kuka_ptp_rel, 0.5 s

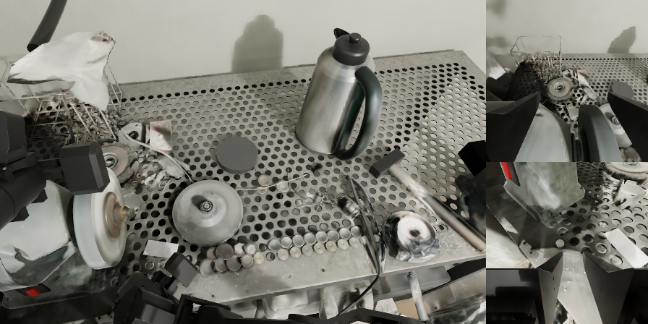R joints 66 107 50 16 15 13, 225 170 31, 54 56 -63, 72 -69 0, 25. L joints -1 69 78 -42 1 -1, 359 219 314, 83 -3 -56, -3 -100 1, 86. Camera 65 -5 666, 56 -10 -82, -17 -99 1

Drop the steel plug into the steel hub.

R: PTP_REL {A1 1.22, A2 2.06, A3 1.44, A4 1.74, A5 1.48, A6 1.30}
R: GRIP(26.6)
